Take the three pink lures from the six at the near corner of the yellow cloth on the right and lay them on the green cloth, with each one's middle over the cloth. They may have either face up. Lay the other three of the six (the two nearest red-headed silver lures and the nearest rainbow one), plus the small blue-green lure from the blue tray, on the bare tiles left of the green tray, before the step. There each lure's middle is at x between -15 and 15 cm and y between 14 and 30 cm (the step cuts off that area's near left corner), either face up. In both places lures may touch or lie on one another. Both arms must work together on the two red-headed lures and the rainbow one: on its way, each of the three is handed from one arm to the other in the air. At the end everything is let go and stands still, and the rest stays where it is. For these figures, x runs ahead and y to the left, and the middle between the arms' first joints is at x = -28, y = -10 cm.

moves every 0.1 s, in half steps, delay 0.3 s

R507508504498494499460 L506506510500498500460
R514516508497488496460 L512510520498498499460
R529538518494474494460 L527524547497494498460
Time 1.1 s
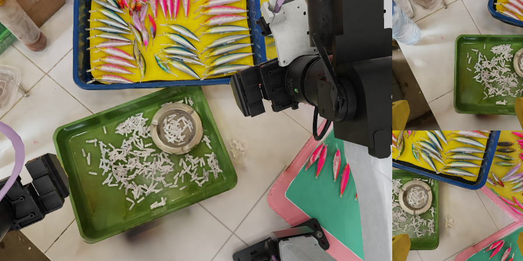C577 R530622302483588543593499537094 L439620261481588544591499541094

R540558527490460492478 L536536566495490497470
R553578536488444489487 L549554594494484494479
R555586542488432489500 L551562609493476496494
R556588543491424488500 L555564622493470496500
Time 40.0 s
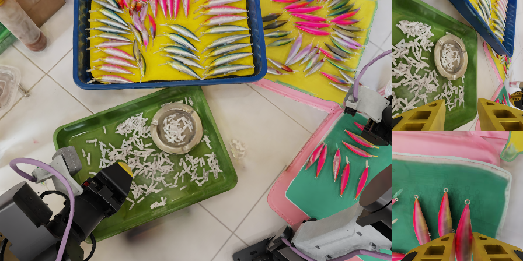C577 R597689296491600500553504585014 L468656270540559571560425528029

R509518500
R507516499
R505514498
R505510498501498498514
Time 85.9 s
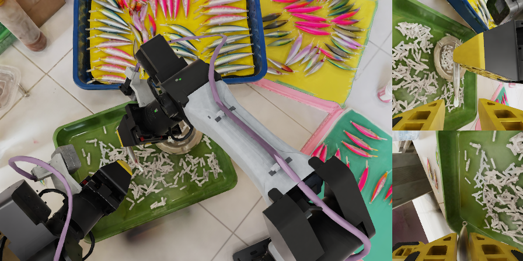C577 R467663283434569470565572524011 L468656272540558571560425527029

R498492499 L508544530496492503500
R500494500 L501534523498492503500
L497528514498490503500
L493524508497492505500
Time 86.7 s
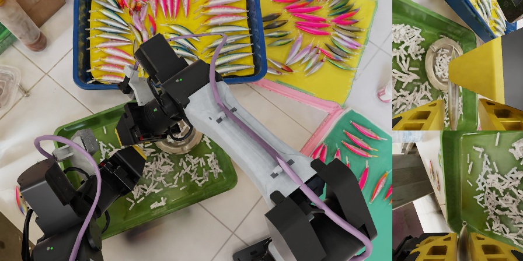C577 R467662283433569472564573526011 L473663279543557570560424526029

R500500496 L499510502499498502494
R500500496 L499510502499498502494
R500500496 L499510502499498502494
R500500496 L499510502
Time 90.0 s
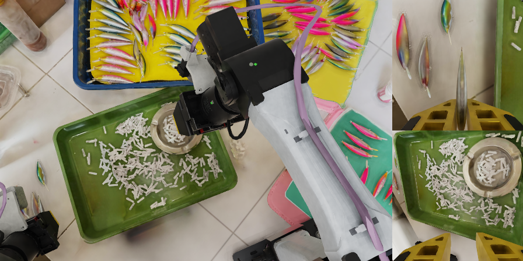C577 R497650289454589494583545534022 L426681247499589545589480541007

R511500522512504495500 L498534495
R511500522510504494500 L498524495
R511500522509504496500 L501516494
R511500522509504496500 L504516493
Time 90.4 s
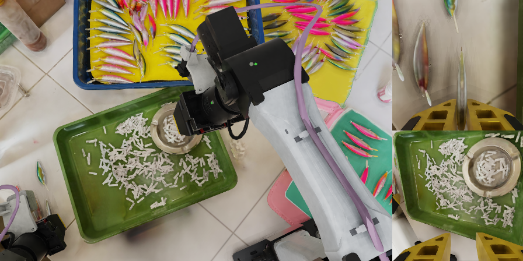C577 R497650289455589494583544534022 L426691246500590544590481539007

R511500522509502496500 L509516489
R511500522509502496500 L511514488497500494494
R511500522509504496500 L511512488497500494528
R511500522509504496500 L511510488497500494528
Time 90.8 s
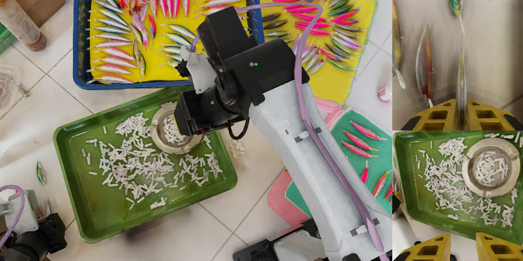C577 R498650289455589494583544534022 L424693247498589545591483539007

R511500522509504496500 L513508489498500492520
R511500522509504496500 L514508487498500492500
R511500522509504496500 L514506487498500492500
R511500522509504496500 L514506487498500492500
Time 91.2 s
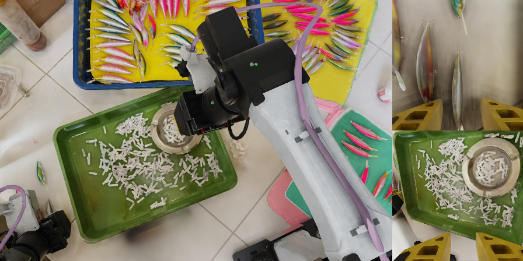C577 R498650289455589494583544535022 L424694247497589545591483539034

R508500518509502496500 L516506488498500492500
R506500515506502497500 L516506488498500492500
R500498512 L516506488498500492500
R500498509 L516506488498500492500
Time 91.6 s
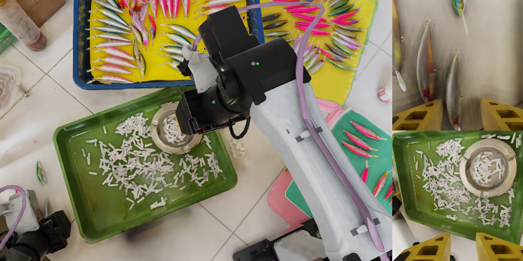C577 R499650290456590495584543534022 L424694247497589545591483539034

R500498509 L516506488498500492500
R499500506 L516506488498500492500
R499500506 L516506488498500492500
R499500506 L514504492497500494500
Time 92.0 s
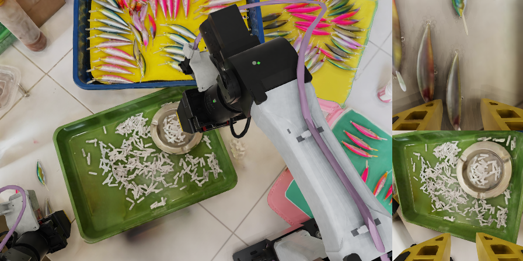C577 R499650291457590497584541534022 L424694247497589545591483539034

R499500506 L513504493497500494500
R499500506 L513504493497500494500
R499500506 L513504493497500494500
R500500504 L513506493497500494500
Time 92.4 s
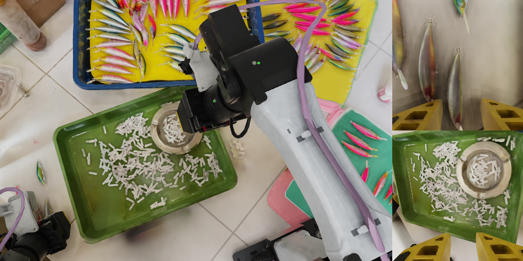C577 R499650291457590497584541534022 L424694246497589546591483539034

L513504493497500494500
L513504493497500494500
L513506493497500494500
L513504493497500494500
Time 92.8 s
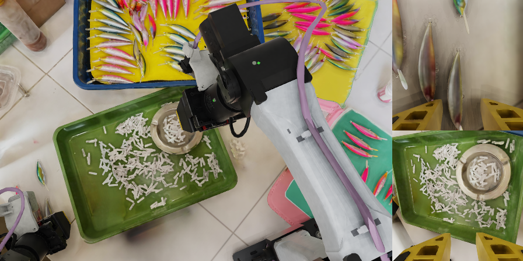C577 R499650291457590498584541534022 L424694246497589546591483539034

L513504493497500494500
L513504493497500494500
L513504493497500494500
L513506493497500494500
L513504493497500494500
L514492492497498494500
L515478490497498494500
L514452487497498494500
L507424488
L492390493502500505527
L486370497504502509527
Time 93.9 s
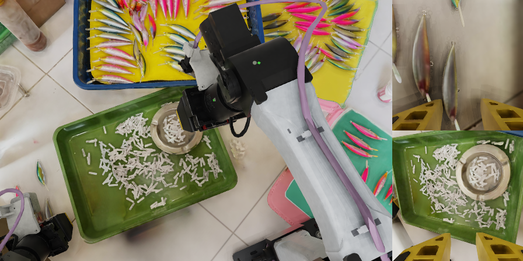C577 R499650291457590498584541534022 L426694245501590544590480539034

L493374496502502508514
L501388494
L507414495
L505432496
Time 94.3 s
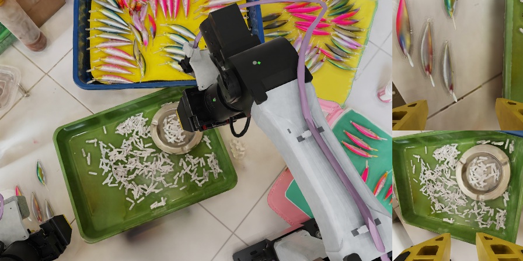C577 R499650291457590498584541535022 L426680243500590544590480540060

L501454498
L496466503503502506500
L491472504504502509500
L486472508506502510500
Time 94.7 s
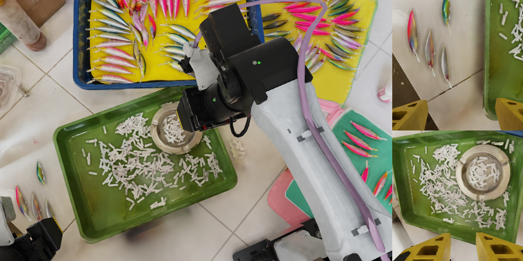C577 R499650291457590498584541535022 L427669242502590543589479540060

L483472509505500512500
L481470510507500513500
L480470512507500513500
L480470512507500513500
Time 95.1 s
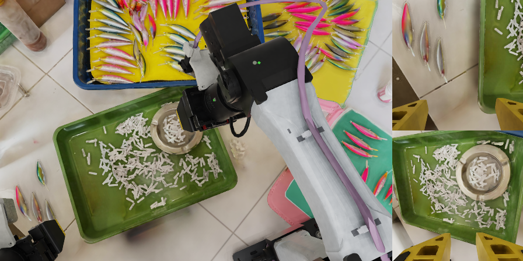C577 R499650291457590498584541535022 L429669241505591542589477540060

L478470511507500513500
L478470511507500513500
L478472511507500513500
L480472512507500513500
L480472512507500513500
L480472512507500513500
L480472512507500513500
L480472512507500513500
L482476511507500513500
L489484508504500509500
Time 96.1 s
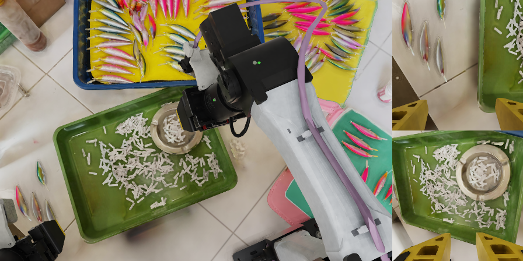C577 R499650291457590498584541535022 L429668241505591542589477540060

L494492506
L494496506
L495498504
L494498503
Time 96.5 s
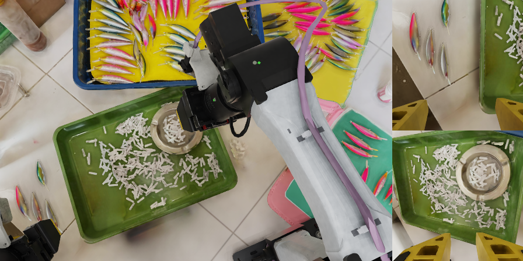C577 R499650291457590498584541535022 L428665241501590543590480540060

L495498504
L495498504
L495498504
L495498504
L495498504
L495498504
L495498504
L495498504
L496500503
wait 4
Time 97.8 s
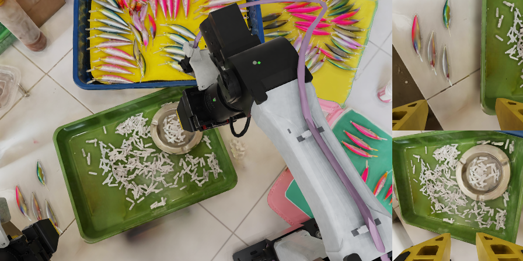C577 R499650291457590498584541535022 L427665242500590544590481540060

done
